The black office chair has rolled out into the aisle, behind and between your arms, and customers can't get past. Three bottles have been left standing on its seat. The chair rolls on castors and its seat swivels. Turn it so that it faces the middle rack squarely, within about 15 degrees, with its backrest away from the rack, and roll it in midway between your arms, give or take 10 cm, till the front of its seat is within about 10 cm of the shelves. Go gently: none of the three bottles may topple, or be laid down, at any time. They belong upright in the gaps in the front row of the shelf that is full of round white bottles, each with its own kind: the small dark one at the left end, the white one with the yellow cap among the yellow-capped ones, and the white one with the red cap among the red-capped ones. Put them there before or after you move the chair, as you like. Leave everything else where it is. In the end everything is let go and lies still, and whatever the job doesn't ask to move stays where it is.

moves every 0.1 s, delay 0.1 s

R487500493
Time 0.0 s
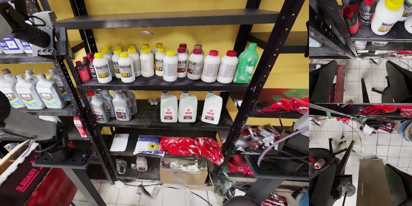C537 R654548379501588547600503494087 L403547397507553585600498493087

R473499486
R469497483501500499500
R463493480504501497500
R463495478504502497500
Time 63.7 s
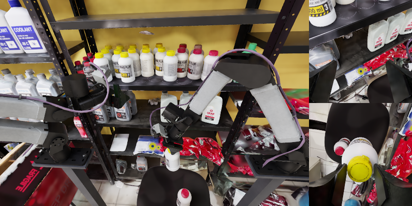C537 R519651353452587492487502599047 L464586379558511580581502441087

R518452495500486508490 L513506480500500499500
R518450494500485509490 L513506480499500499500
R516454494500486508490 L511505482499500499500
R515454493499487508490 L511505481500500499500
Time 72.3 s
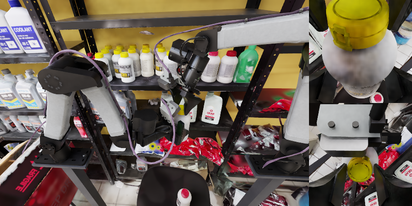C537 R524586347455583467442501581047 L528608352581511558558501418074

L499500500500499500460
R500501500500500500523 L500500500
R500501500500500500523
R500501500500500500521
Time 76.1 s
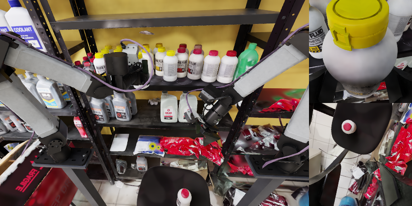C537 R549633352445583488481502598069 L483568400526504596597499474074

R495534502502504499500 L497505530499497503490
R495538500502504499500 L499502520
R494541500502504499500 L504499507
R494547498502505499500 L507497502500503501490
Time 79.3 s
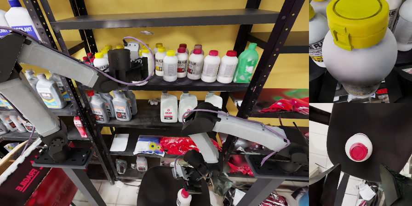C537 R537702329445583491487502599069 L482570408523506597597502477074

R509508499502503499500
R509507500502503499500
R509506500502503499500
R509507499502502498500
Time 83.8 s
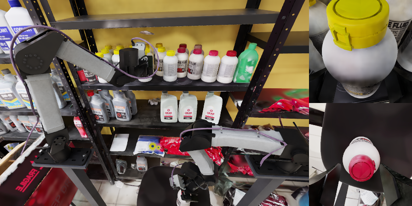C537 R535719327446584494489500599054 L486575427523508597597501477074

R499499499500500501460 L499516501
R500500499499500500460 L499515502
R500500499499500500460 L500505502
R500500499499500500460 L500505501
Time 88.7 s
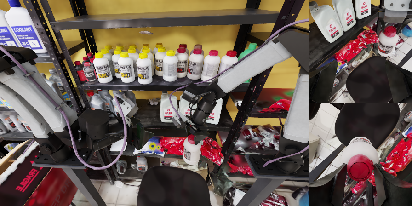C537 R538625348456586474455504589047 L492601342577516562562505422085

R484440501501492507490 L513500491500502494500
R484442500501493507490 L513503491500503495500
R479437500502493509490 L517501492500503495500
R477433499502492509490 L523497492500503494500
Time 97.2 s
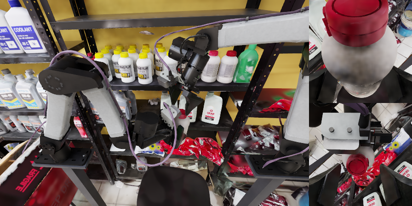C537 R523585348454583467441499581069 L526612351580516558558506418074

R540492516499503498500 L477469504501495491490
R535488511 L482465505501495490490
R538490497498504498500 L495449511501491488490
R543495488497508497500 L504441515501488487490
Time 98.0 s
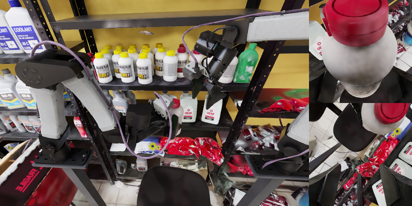C537 R546581351448582477455496589069 L522599356573511568568504426074

R542501485496517497500 L509451526501484496490
R542501485496518497500 L509451527501483496490
R543503485496518496500 L509451525501484496490
R544502484496519496500 L511447527501483495490
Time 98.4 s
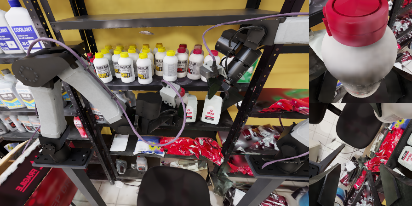C537 R558580348444581486471496596069 L526590362564510576576505436074

R546503483496519496500 L510447530500483496490
R542505483495517495500 L508453527500484497490
R529505486495511495500 L507458531500483498490
R516506489494506494500 L507465533500483499490
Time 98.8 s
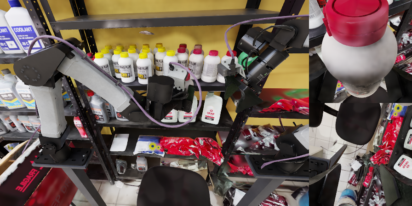C537 R569578345441581496486494599069 L530577370554506584584503446074

R510507492494504494500 L506475528500485500490
R508507494494503495500 L507482533499485501490
R508507495495503495500 L507487536499485503490
R508507495495503495500 L507490532499487503490
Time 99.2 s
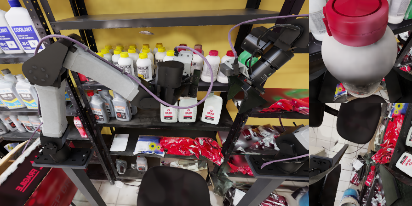C537 R570578345441581496487496599069 L533570379542505591591502458074

R507506496496503495500 L505491535499487502490
R506505497497502496500 L503493535499488502490
R504503499498501497500 L505493534499488501490
R502502499 L502494525499491501490
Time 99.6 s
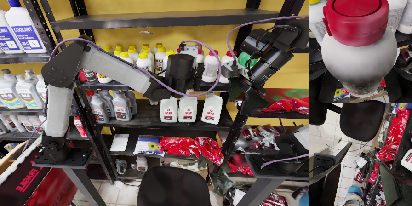C537 R571580344444583494489500599069 L536569390533505594594503467074

L501495521499492501490
L501494517499493500490
L503493517499493499490
L502492517499493499490
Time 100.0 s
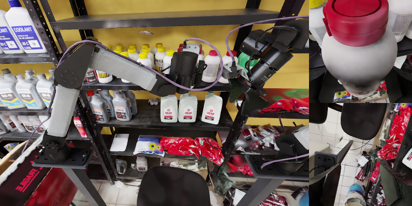C537 R572580343445583493489501599069 L537570395528506596596503472074

L499492516499493500490
L499492515499494500490
L499493513500494500490
L499493513500494499490
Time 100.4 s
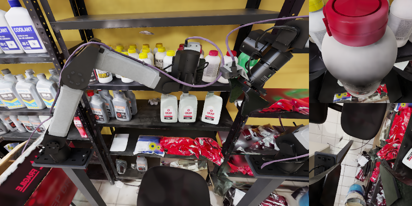C537 R572580343445583493489501599069 L538569399525506597597503475074

L499493512500495499490
L499492510499495499490
L498490507500496499490
L499489505500496499490
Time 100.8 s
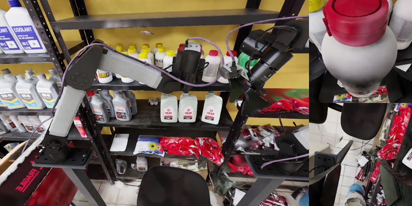C537 R572580343445583493489501599069 L538570401523506597597504476074

L498490504500496499490
L498490504500496499490
L498490504500497499490
L498492503
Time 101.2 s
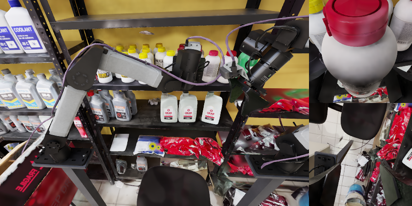C537 R572580343445583493489501599069 L538569402522506597597503477074

L498496502
L498499502
hold
hold
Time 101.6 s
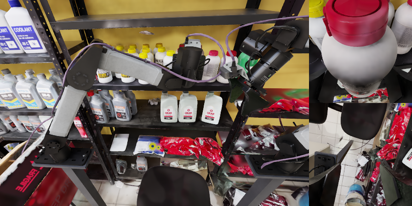C537 R572580343445583493489501599069 L537568402521506598598503479074

hold
hold
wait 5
L503500514499500499490
L505501529
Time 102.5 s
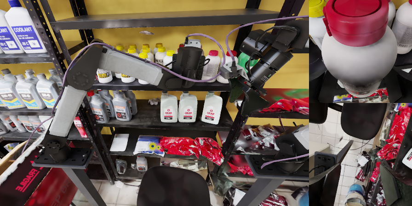C537 R572580343445583493489501599069 L537568403520506598598503479074

L507503539498500499490
L506508541
L506511527498503502490
L509514518498505502490
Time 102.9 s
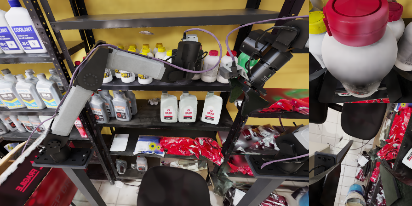C537 R572580343445583493489501599069 L537567417515506599599500485074

L511513513498505502490
L514510510499506501490
L512510508499505500490
L509511506499505500490
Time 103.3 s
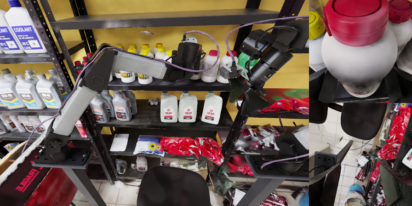C537 R572580343445583493489501599069 L539570420518507598598501482074

L506510507500503500490
L505508506
L505507504500503499490
L506506501501503498490
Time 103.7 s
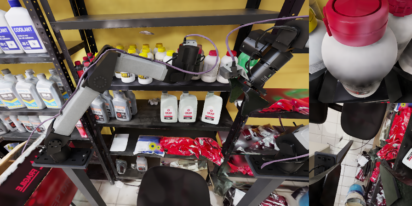C537 R572580343445583493489501599069 L539574422517509598598503482074

L506505500501503498490
L506505500501503498490
L506505500501503497490
L506504500501503497490
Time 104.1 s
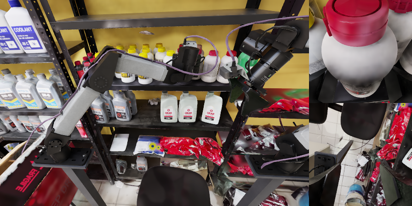C537 R572580343445583493489501599069 L539575422518509598598504482074

L505503500501503497490
L505502500501503497490
L505502500501503497490
L504502500501502498490
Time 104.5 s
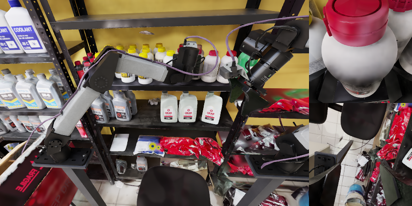C537 R572580343445583493489501599069 L540575422519509598598502481074

L502504500
L501505500
L500506500
L500504500
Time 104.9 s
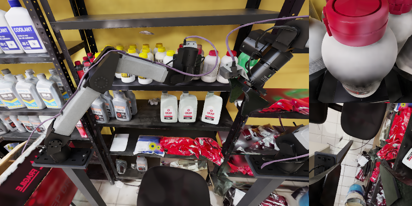C537 R572580343445583493489501599069 L540575422520508598598501480074

L499502500
hold
hold
L499498500
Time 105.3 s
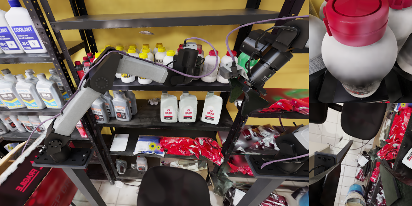C537 R572580343445583493489501599069 L540576422520508598598501479074

L499498500
L499498500
L499498500
L499498500
hold
L499498500
L499503499
L499507498
L499509498
L500508498
L501503499
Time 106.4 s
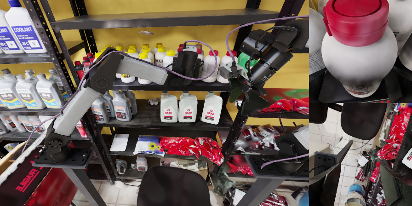C537 R572580343445583493489501599069 L540579422520509598598502479074

hold
L501501499501500499514
L501502499500500499510
L501502499500500500509
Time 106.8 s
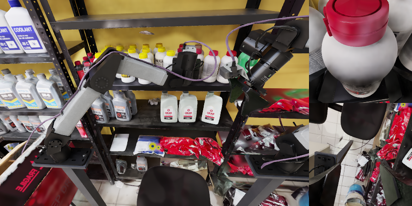C537 R572580343445583493489501599069 L541577422521505598598497479084

L498511498498500505500
L497516497497500508500
L497517497496500508500
L495516486496500508500
L492516476496500508500
L489514468497500508500
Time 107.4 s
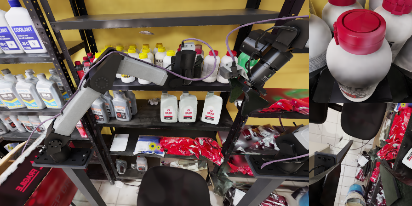C537 R572580343445583493489501599069 L540577422520504598598496480084

L490508461497500506500
L490501456498500504500
L488497454
L485498454
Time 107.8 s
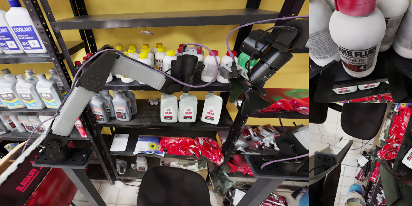C537 R572580343445583493489501599069 L538577409522507597598501478084

L479501458499500501500
L473504463499501501500
L468507471499502501500
L467506476499503499500
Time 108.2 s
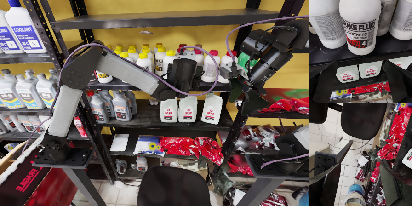C537 R572580343445583493489501599069 L531577396524507597597503475084

L467507478499505499500
L468508478499507499500
L469509478499509499500
L470510479499510499500
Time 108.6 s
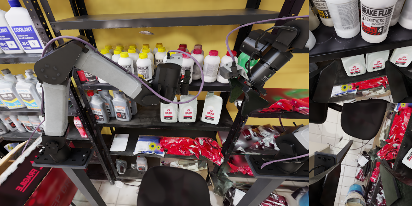C537 R572580343445583493489501599069 L519578390527507596596502473084

L471511479499512500500
L471512479499513500500
L470512479500514501500
L468513479500514501500
